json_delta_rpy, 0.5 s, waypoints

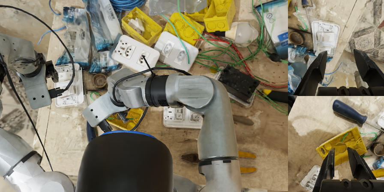R 221 69 67, -13 14 -98, 77 64 -1, 24. L 280 260 93, -1 0 -100, -35 94 0, 50. Camera 17 -15 883, 30 2 -95, 7 -100 0

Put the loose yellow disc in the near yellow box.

{"right": {"position": {"x": 3.0, "y": -2.1, "z": -26.9}, "rotation": {"roll": -0.2, "pitch": -0.8, "yaw": 0.1}, "grip": 0.16}, "left": {"position": {"x": 0.0, "y": -0.1, "z": 0.0}, "rotation": {"roll": -0.1, "pitch": -0.1, "yaw": 0.0}}}
